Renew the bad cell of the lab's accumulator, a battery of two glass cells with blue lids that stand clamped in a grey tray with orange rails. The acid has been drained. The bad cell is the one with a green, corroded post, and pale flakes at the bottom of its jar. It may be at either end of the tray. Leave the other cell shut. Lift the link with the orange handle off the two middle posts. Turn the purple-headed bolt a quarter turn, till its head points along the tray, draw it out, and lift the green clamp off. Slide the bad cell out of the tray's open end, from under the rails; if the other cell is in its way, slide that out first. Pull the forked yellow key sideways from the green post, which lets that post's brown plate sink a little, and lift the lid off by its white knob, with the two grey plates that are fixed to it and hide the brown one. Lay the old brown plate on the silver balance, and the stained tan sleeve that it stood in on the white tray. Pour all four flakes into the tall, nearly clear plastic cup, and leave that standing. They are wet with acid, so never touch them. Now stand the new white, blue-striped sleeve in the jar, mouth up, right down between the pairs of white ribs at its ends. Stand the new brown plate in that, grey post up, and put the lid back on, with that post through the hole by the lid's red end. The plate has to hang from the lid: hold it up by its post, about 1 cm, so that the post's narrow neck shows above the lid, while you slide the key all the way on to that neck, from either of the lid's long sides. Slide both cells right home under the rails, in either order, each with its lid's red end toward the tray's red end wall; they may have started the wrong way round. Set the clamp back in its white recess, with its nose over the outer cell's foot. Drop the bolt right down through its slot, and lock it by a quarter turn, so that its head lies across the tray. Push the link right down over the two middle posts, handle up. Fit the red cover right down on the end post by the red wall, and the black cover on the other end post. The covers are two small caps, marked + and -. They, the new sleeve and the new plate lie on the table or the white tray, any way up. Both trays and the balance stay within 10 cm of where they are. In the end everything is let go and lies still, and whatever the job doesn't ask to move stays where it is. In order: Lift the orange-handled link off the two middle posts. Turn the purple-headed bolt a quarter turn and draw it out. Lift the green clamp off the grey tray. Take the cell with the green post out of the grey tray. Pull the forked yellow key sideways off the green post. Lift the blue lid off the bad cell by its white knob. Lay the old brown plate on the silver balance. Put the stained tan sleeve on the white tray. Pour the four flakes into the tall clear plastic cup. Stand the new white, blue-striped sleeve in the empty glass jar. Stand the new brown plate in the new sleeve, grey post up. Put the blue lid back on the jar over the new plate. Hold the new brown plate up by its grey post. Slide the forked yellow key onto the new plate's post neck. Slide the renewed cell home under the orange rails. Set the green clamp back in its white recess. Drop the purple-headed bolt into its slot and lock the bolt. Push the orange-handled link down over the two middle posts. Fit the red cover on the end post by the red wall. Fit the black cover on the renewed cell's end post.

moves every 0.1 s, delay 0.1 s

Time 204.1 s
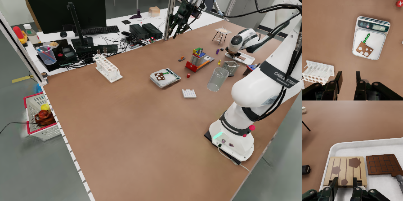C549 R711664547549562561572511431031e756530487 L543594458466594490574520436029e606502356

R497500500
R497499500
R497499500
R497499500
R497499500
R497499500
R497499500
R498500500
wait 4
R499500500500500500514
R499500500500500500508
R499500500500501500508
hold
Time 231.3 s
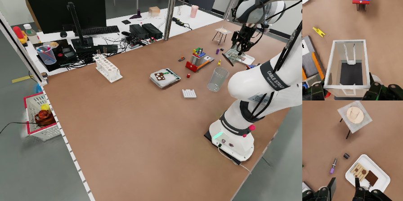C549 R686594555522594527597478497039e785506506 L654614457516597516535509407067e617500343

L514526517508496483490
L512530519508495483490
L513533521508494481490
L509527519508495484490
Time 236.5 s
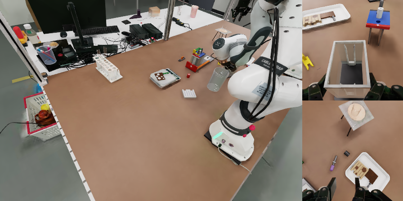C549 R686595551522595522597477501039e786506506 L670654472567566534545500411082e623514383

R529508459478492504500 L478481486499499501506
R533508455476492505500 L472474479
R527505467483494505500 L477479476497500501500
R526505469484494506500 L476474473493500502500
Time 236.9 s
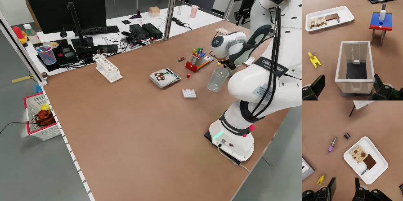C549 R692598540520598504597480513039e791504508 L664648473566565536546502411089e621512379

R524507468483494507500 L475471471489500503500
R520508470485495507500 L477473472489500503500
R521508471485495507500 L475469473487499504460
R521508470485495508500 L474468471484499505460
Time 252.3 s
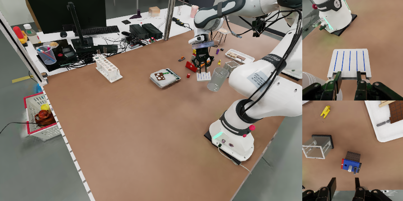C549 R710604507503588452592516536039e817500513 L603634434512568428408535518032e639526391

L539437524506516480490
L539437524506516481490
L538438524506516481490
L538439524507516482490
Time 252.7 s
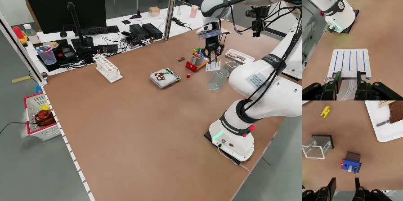C549 R710604507503588452592516536039e817500513 L617619442515571431421551535032e636520386

L533445522506514484490
L529451519505512486490
L517464512506520479490
L507476507507529471490
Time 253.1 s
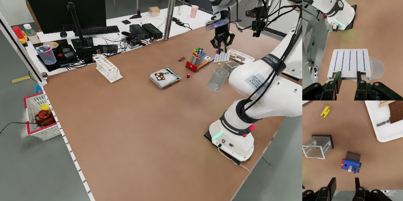C549 R710604507503588452592516536039e817500513 L628607447515573434438559551032e634518384

L500484503508536465490
L496487500508540463490
L495486499509542462490
L494485499510543462490e478494499
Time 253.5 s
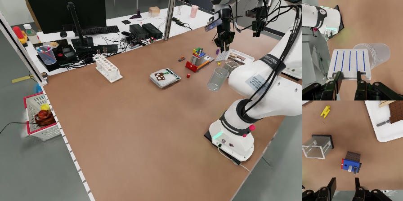C549 R710604507503588452592516536039e817500513 L630607448518573434488568572032e631517384

L493484499510544463490
L492483500511544463490
L503486507510534471490
L514490515509524479490
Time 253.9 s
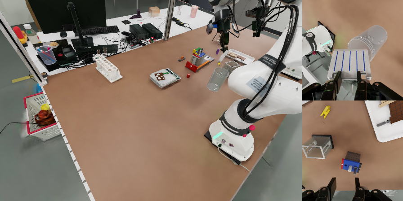C549 R710604507503588452592516536039e817500513 L631607448518572433538558572032e629517385

L525495522508518485490
L532499527508514486490
L533501530507512488490
L532504532507511488490
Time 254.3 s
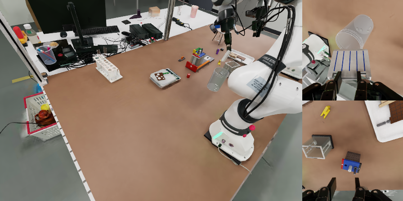C549 R710604507503588452592516536039e817500513 L641607452519574436563542566032e630518387

L532505534507511488490
L533505535508511488490
L533504535508512488490
L534504535508512488490
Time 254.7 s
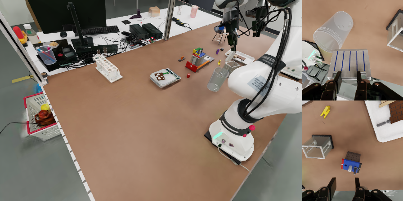C549 R710604507503588452592516536039e817500513 L653611459521576438574529560032e632523391

L534503536508512487490
L534504536508511487490
L534505537508511488490
L531505535508511489490
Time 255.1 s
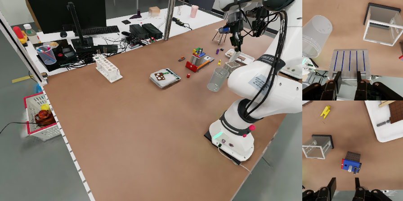C549 R710604507503588452592516536039e817500513 L664613465523577441583517554032e635527395

L526508531507510490490
L520510527506508492490e495523520
L515510524504506493490
L508505520503504495490
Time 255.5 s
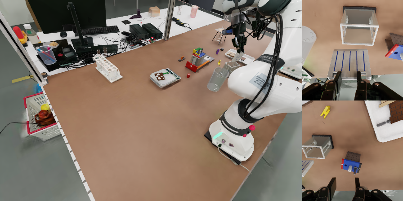C549 R710604507503588452592516536039e817500513 L673618471524579443589506546032e637533399

L501504517503502497490
L498502514503501498490
L497501511502501498490
L497501510
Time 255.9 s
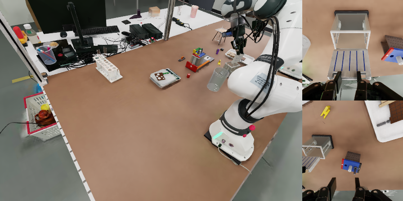C549 R710604507503588452592516536039e817500513 L675623473525579444590503544032e637537402

L497500509
L497501510
L497501509
L497499509
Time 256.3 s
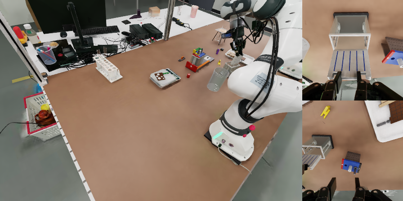C549 R710604507503588452592516536039e817500513 L675626473525579443590503543032e637538402

L497497509
L497494508
L498492508
L498491508
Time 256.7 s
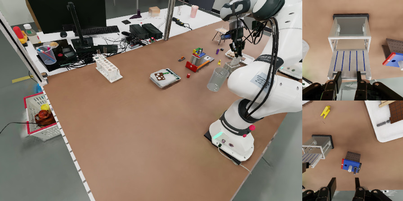C549 R710604507503588452592516536039e817500513 L675627473524579443590503543032e637539403

L498491508
L497491508
L497491508
L497492507
L498493506
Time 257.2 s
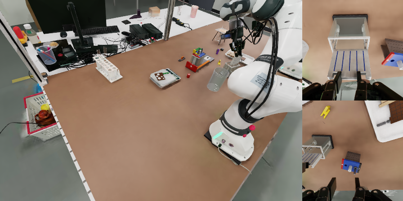C549 R710604507503588452592516536039e817500513 L675627474525579444590502543032e637539403

L498494505
L498495504
L498496503
L498496502
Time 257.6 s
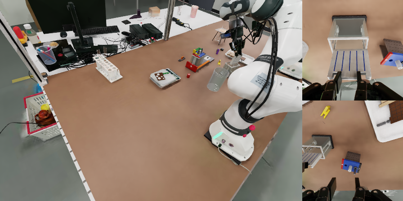C549 R710604507503588452592516536039e817500513 L675626475526579444590501543032e636539403

L498496502
L498496502
L498496502
L498496502
L497497501
L497498500
L498499499
L498499498
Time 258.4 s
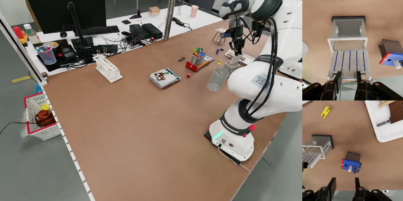C549 R710604507503588452592516536039e817500513 L675625476527579445590500544032e636539403

L499499498
L499499498
L498499498
L498499498
L497500497499501501490
L496500496498502502490
L495501495497503502490
L494503495497504502490
L494504496498503502490
L494504497498503502490
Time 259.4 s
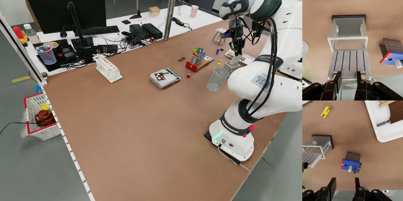C549 R710604507503588452592516536039e817500513 L675626475526578444590501543032e636540404

L494502497499502502490
L495500497499502502490
L495499497
L495499497
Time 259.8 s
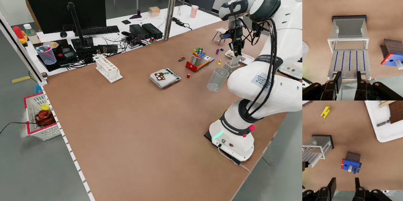C549 R710604507503588452592516536039e817500513 L675626475526578443591501542032e636540404

L495499497
L495499497
L496499497
L496499498
L497499498
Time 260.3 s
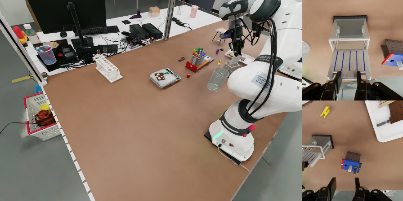C549 R710604507503588452592516536039e817500513 L675626475525578443591502542032e636540404

L497499498
L497500498
L497500497
L497500497
L497500498
L498499498
L498499498
L498499499
L498499499
L498499499
L498500499
L498500498
L498500499
hold
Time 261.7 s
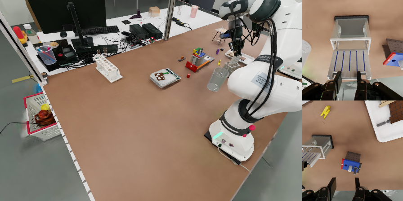C549 R710604507503588452592516536039e817500513 L674626475524578443591503541032e636541404

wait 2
L500500500
L501501501
L501503501
L501505501
L501507501
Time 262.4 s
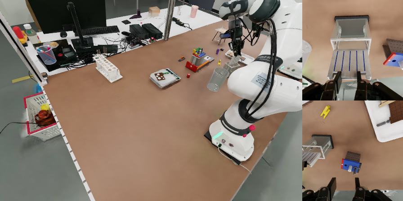C549 R710604507503588452592516536039e817500513 L674627475523578442591503541032e636541405

L501509501
L501510501
L501511502
L501510503
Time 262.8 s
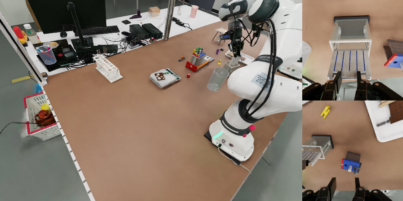C549 R710604507503588452592516536039e817500513 L674629474523578441591504540032e636542405

L501510503
L501511504
L501511504
L501512504
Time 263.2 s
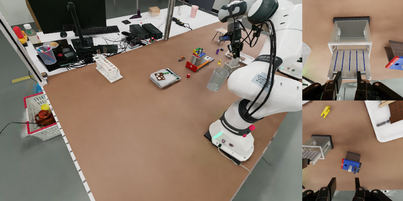C549 R710604507503588452592516536039e817500513 L674631474523577441592504540032e637543406

L502513504
L502512504
L502513503
L502513503
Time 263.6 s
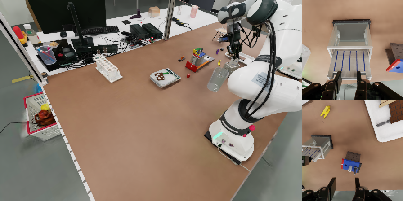C549 R710604507503588452592516536039e817500513 L674633474522577441592504540032e637544406

L503512503
L503512503
L503513503
L503512503
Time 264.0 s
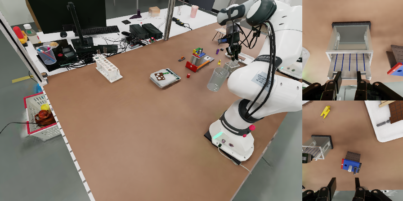C549 R710604507503588452592516536039e817500513 L674636474522577441592504540032e637545407

L503512503
L503512503
L503511503
L503512503
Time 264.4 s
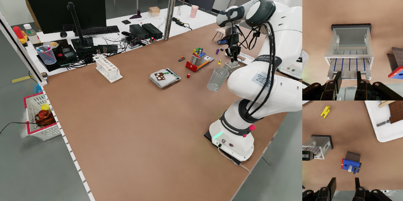C549 R710604507503588452592516536039e817500513 L674639474522577441592504540032e637547407

L503512503
L503512503
L503512503
L503512503502499498490
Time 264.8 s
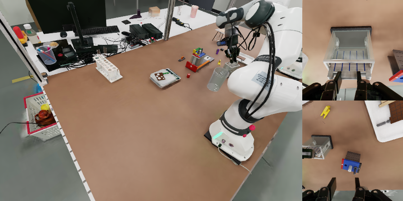C549 R710604507503588452592516536039e817500513 L674641475522577441592505539032e637548408

L503511503502499498490
L503512503502499498490
L503512503502498499490
L503512503502498499490
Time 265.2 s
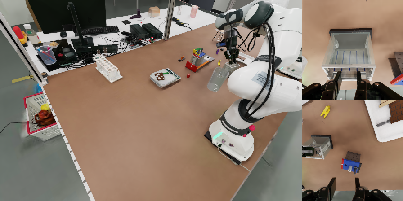C549 R710604507503588452592516536039e817500513 L674644474522577440592504539032e638549408

L503512502502498499490
L503512501502498499490
L503510501502498499490
L503507501502498499490
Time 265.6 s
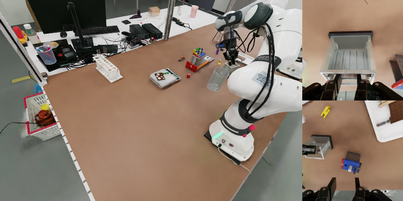C549 R710604507503588452592516536039e817500513 L673646474521577440592504539032e638550408

L503505501502498499490
L503505501502498499490
L503505501502498499490
L503505501502498499490
L503505501502498499490
L503505501502498499490
L503505501502498499490
L503503501502498499514
L502502500502498499508
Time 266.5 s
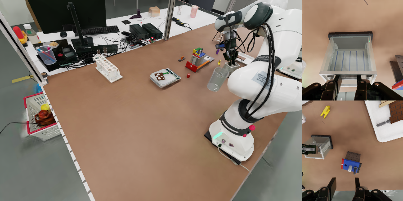C549 R710604507503588452592516536039e816500513 L673646474522577441592504539032e638550408

R502505502502502497491 L501501500502498499508
R504510504505505495491 L500500499502498499508
R506517507510510491492 L501498497
R509523511514513489500 L501497497
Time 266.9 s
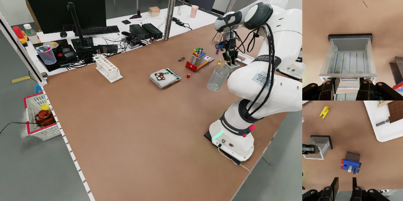C549 R711605507505588453594512533030e816500513 L673647475522578442592503539039e638549408

R510528512517516488500 L500487499
R510531512519517488500 L500478501
R510533513520518489500 L495464503
R511534515521519490500 L490453505501499498500
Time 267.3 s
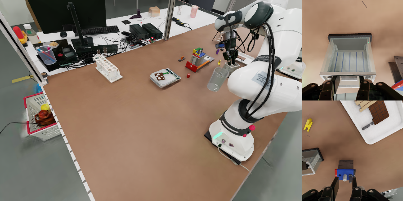C549 R714612510512593466598495519029e814500512 L673645476522579443592502539039e637548408

R510532515520518492500 L479451504503501497500
R510530515519517493500 L469454503505503496500
R508524513516514495500 L467463499504504496500
R507522513515513497500 L462470494505506495500
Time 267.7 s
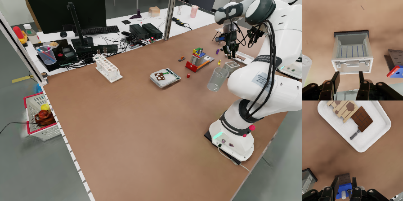C549 R717620513517596479598483502029e811500510 L667633480525581447592496538039e634542406

R506520513515512498500 L459475491505507495500
R506521512515512498500 L455477490507507494500
R505517510512510499500 L465481491506505495500
R505517509512510499500 L464481492507505495500
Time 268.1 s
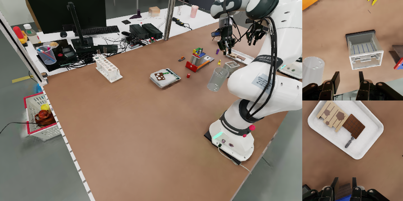C549 R718625515520597488597478489029e809500509 L655627481527583450594489531039e629536403

R505518511513510499500 L462481492508506495500
R506520511515511499500 L458481493509507495500
R505517509512509500500 L466483493507506496500
R505518509512509500500 L465482493508506496500
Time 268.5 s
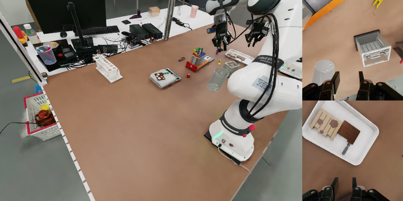C549 R720629517523597496595476478029e807500508 L643622481528585455595481524039e625531400

R505518510513510500500 L463482493508507495500
R506520511515511500500 L459481494509507495500
R504517509512508501500 L468484493507505496500
R505520509514510501500 L466483494508505496500
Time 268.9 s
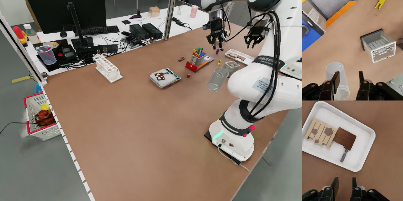C549 R722632519526596503592476468029e805501508 L634618482530586459595475517039e622527398

R507524511517513501500 L465483494508506496500
R508528513520515501500 L474487494506505497500
R509531513521516501500 L484490493504503499500
R509532512522516502500 L494495493
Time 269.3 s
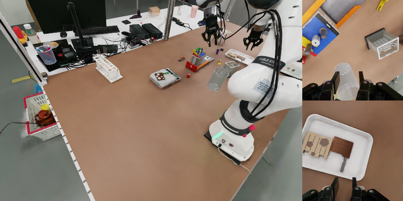C549 R725639522531594517585481450029e800502506 L623614482532588464595470510039e618524395

R508532512522516502500 L500498493
R506532509519513503500 L501498494
R504531506515510504500 L501498494
R502528503511507504500 L500498494
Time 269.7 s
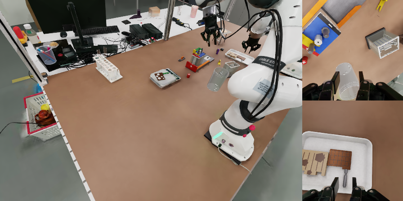C549 R728647526535589530576492435029e793503504 L623614482532588464595469509039e618523395

R500521501508504504500 L500497494
R499518499505502504500 L499497494
R498515498503501504500 L500497494
R497514498503500503500 L500497494
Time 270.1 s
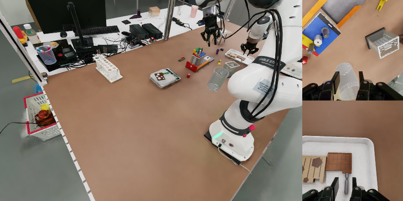C549 R729652527537587534573496431029e787505503 L623614482532588464595469509039e618523395

R497514498502499503500 L500497494
R497514498502499503500 L500497494
R496514498502499504500 L500497494
R496512497502499504500 L500497495
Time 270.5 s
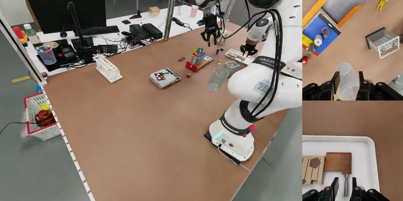C549 R729655527537586535572497431029e785506502 L623614481531588464595470509039e618523394

R496509497502499503500 L500497496
R496506497501499503500 L499499497
R495505497501499503500 L498500499
R495504497501499504500
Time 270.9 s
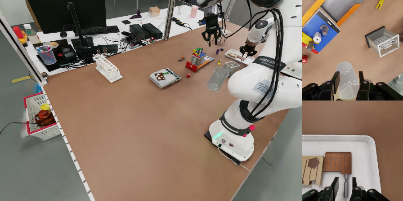C549 R729657527537586535572498430029e783507502 L624613480531588465595470508039e618522393

R495503497501499504500
R495503497501498503500
R496503497500498503500
R496503497500498503500
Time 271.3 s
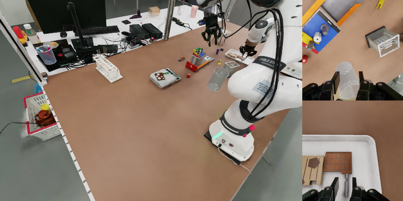C549 R729657527537586535572498430029e783507502 L623613480531588465595470508039e618522393

R496503497500498503500
R496503497500498503500
R496503497500498503500
R497503497
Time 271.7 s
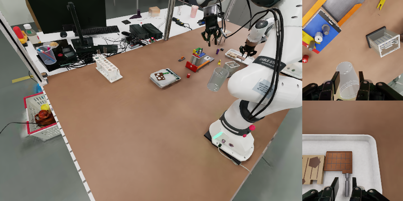C549 R728657527536586536572499431029e783507502 L623613480531588465595470508039e618522393

R500503497
R502502498
R503502499
R503501500
